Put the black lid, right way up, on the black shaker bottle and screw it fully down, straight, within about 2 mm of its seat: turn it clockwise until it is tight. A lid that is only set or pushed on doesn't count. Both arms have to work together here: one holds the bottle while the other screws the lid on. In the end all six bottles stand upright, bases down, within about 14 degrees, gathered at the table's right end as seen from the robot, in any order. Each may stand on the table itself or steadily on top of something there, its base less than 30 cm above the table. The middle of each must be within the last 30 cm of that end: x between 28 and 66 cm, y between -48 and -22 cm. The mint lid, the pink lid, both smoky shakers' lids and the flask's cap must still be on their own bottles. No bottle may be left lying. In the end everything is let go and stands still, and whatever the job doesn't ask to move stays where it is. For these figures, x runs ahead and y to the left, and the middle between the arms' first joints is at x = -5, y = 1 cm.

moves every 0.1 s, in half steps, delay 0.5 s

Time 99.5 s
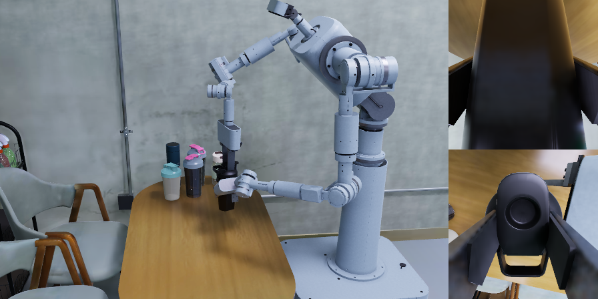C520 R506684703500600500538500408041e506613790 L503715705474559576405500467080e593663592

R502508502
R500508502
R500508500
R500506500
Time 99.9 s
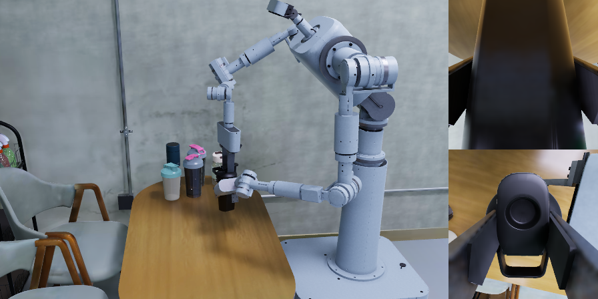C520 R506686703500600500538500408041e507614790 L503715705474559576405500468080e593663592

R500506500
R500506500
R500508500
R500508500
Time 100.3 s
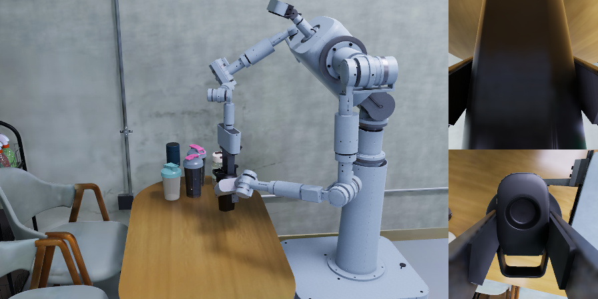C520 R506688703500600500538500408041e507614791 L503715705474560576405499468080e593663592

R502508500
R502506500
R500506502
hold
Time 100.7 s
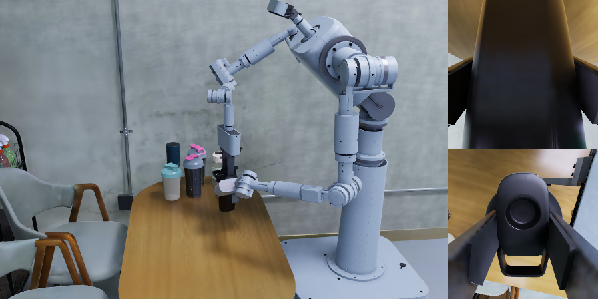C520 R506689703500600500538500408041e507615791 L503715705474560576405500468080e593663592

R500502500498544500490
R500500500500588500490
R502502502500596500490
R502502500500596500490
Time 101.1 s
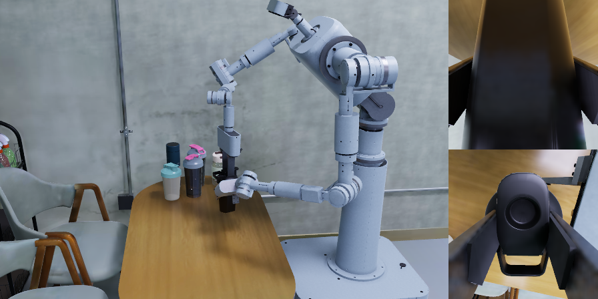C520 R507690703501600499538499408041e508616791 L504716705474560576405500468080e593663592

R502502500500598498490
R502502500500598500490
R502502502500598500490
R502502502500598498490
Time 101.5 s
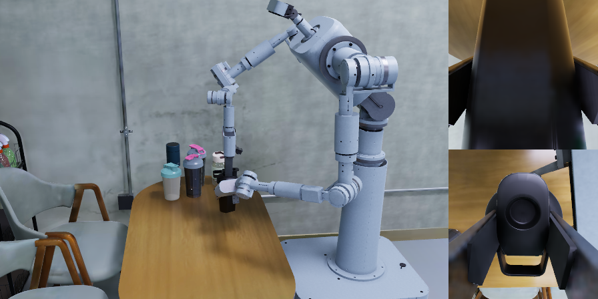C520 R506690702500600498496498400041e510620790 L504716705474560576405500468080e593663592

R502502502500598498490
R500500500500500500490
R500500500500500500490
hold
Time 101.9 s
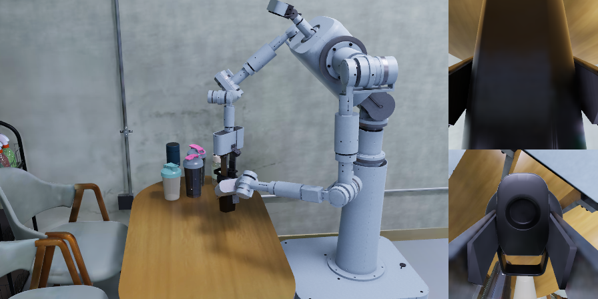C520 R506690702499600497428497430041e516627789 L504716705474560576405500468080e593663592

R500500500
R500498500
R498498500
hold
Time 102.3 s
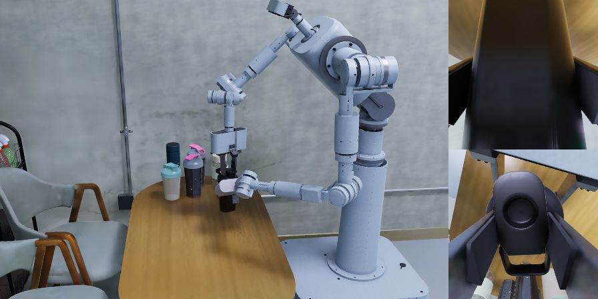C520 R506690702499600497415498447042e519630788 L504716705475560576405499469080e593663592

hold
Re507508496
R500500500500506500521
R502500500500504500521e494494501
R500500502500500500515e493492504
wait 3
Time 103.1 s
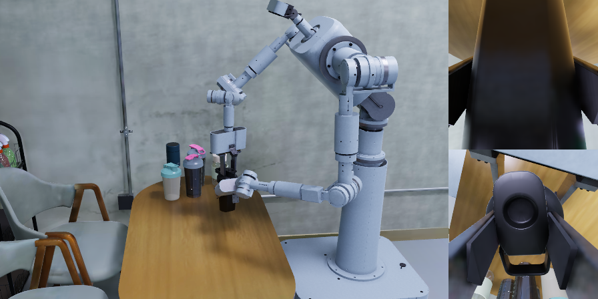C520 R506690702499600497415498448045e519630788 L504715705474560576405500468080e593663592

R500464500
R500430500
R497412496500500500526
R497404496500500500526
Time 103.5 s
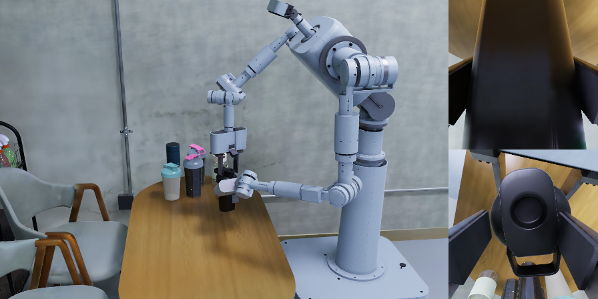C520 R506690703500600498413499450062e518630788 L503715705474560576406501467080e593663592

R497402496498500502510
R497402496
R499442496
R497486496
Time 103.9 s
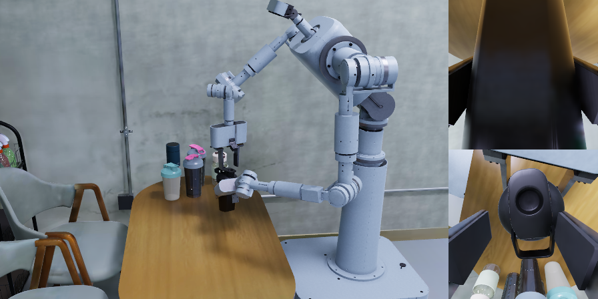C520 R507679704500600499413500450079e515626786 L503715705474560576405500468080e593663592

hold
hold
L499504515502500498490e491500508
L498516553501498496490e475500529
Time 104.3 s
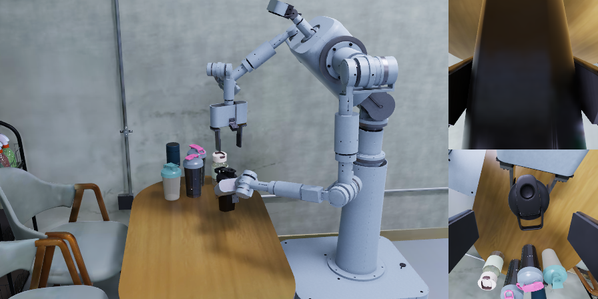C520 R506660703499600498414498450089e511620783 L503715705474560576405500468080e593663592

L500530600501496494490e457498558
L505536638501498494490e440492579
L511532657e431484593
L516520662e428476600
L518512651498504502490e430468598
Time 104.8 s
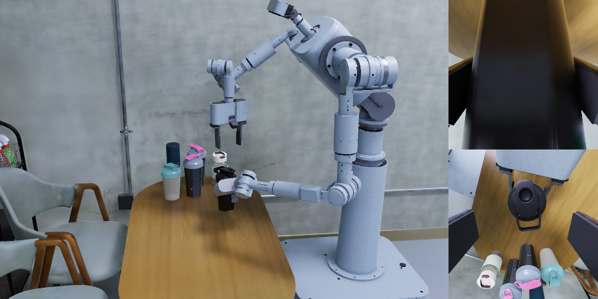C520 R506660703499600498414498450089e511619782 L503715708474559576406501467080e591662594

L519506627499506506490e440464586
L513500593500504508490e456470566
L507496556499502504490e474480542
L504498520e491492516
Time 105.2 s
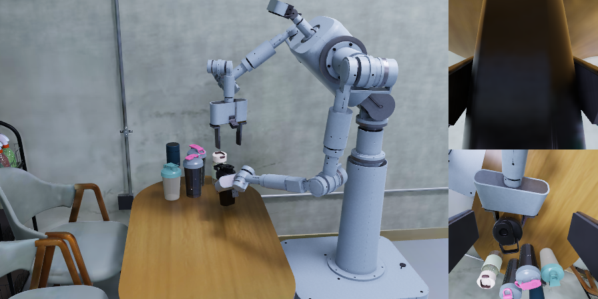C520 R506660703499600498414498450089e511619782 L504723737474560576407505464080e579660610

hold
hold
hold
hold
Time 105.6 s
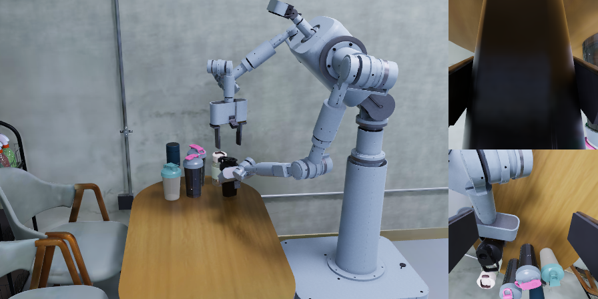C520 R506660703499600498414498450089e511619782 L507724761474559576406501467080e568654626

L500512500
L500524500
L500528500500502502490
L500526500e520504518
L498510500500500500514e528508517
L504502501500498498509
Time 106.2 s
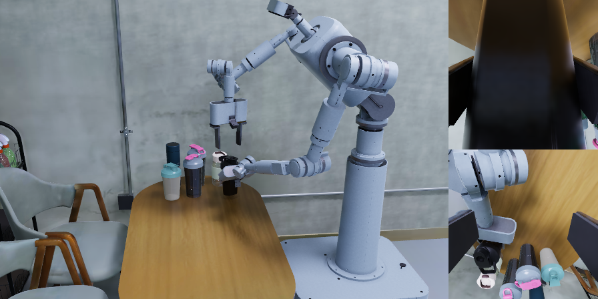C520 R506660703499600498414498450089e511619782 L507724763474559576406501467080e567653629

L504504499498500500505
hold
hold
hold
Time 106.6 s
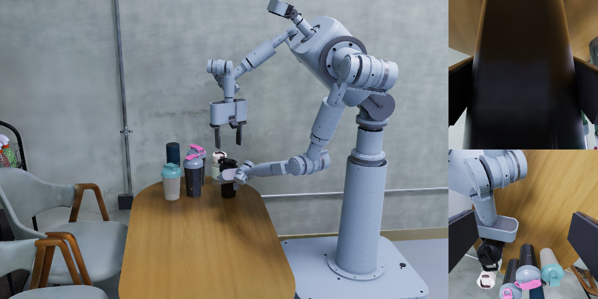C520 R506660703499600498414498450089e511619782 L506728764473558577405499467081e567653631

hold
L509472474
L518444447
L518438437
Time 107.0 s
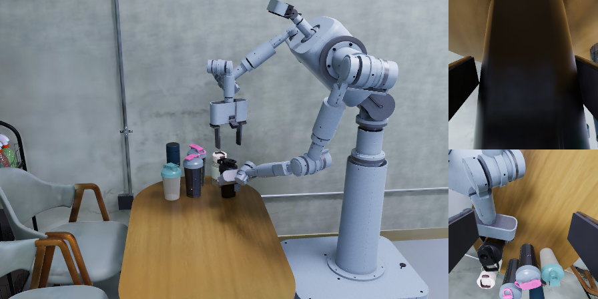C520 R506660703499600498414498450089e511619782 L507729763473559576405499468089e569654631

L518440439
L520438439
L520438439
L511466465e532510477
L502494491e519504502
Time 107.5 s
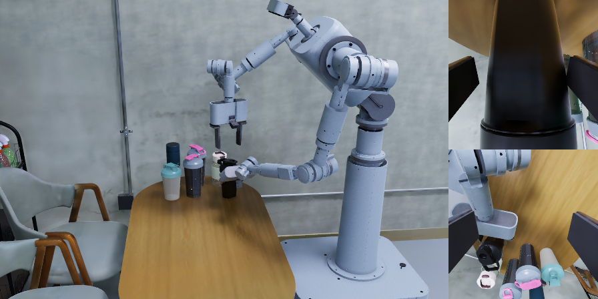C520 R506660703499600498414498450089e511619782 L510721757474559576405499468089e575658623

hold
hold
hold
hold
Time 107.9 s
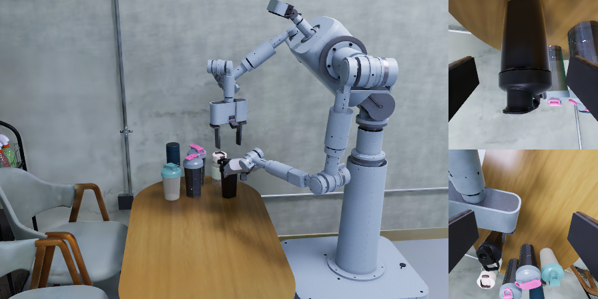C520 R506660703499600498414498450089e511619782 L514708744473559576405499468089e582662612

hold
hold
hold
hold
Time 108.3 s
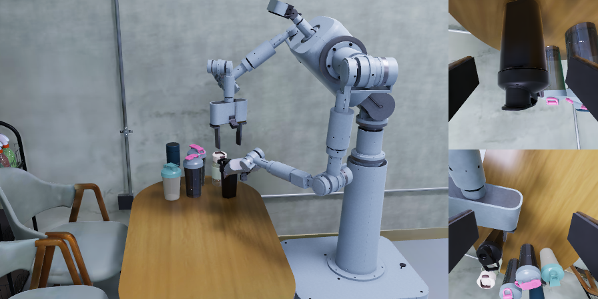C520 R506660703499600498414498450089e511619782 L514708743473559576406499467089e584662611

hold
hold
hold
hold
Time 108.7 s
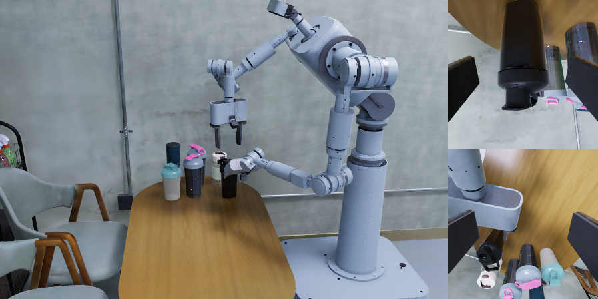C520 R506660703499600498414498450089e511619782 L514708743473559576406499467089e584662611

hold
hold
hold
hold
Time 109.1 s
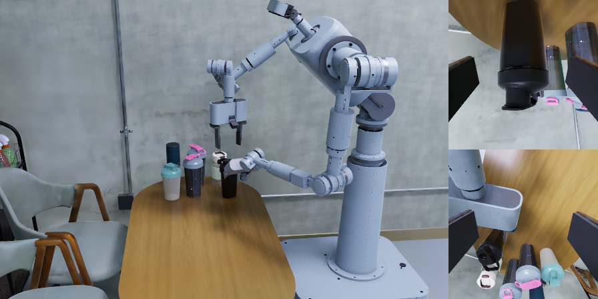C520 R506660703499600498414498450089e511619782 L514708743473559576406500467089e584662611

done
